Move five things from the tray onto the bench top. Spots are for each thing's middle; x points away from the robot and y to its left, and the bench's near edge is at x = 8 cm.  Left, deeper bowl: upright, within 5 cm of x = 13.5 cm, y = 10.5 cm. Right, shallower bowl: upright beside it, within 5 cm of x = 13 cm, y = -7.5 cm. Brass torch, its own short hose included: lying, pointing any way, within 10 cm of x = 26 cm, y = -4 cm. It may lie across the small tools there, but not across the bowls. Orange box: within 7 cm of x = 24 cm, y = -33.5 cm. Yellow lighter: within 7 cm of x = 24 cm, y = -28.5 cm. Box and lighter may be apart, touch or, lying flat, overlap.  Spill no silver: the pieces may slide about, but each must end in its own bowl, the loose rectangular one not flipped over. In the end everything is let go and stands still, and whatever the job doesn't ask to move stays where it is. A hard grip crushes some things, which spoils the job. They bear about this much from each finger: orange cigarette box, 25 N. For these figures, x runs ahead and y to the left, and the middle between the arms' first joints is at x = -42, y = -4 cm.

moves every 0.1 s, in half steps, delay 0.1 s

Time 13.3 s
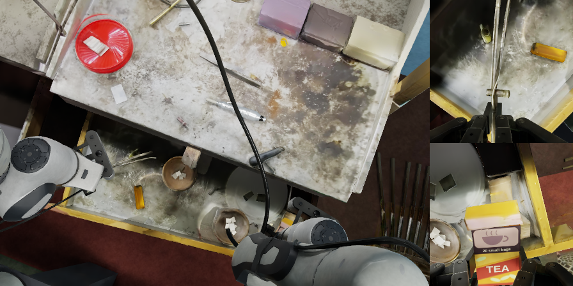C577 R543771244493600494586503450054e541600216 L415772289502600504545503411008e407602266

L495478495
L495482497
L495484497
L495486497
L495486497
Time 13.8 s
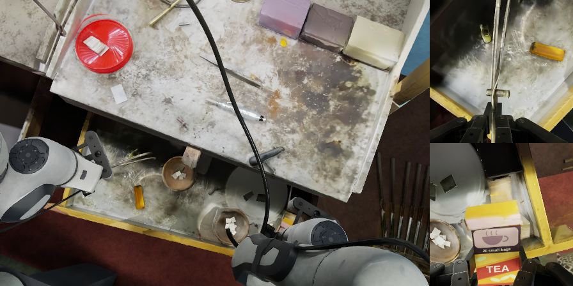C577 R543771244493600494586503450054e541600216 L415770289502600504544503410008e407601265

L495486497
L495486497
L498488498
L500490498
L500494498
hold
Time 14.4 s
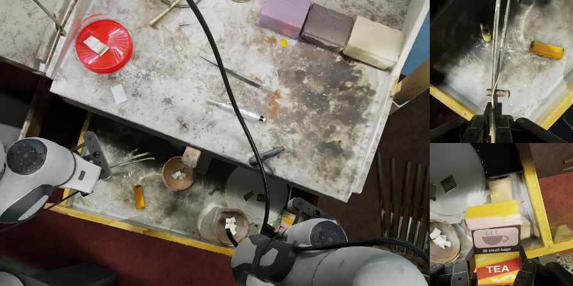C577 R543771244494600495586503450054e541600216 L415769289502600504544503410008e407599264

hold
hold
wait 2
R508482499 L506490501500508498492
R514464498 L512480500500516498492
R526428500500498500500 L521436509502526502492
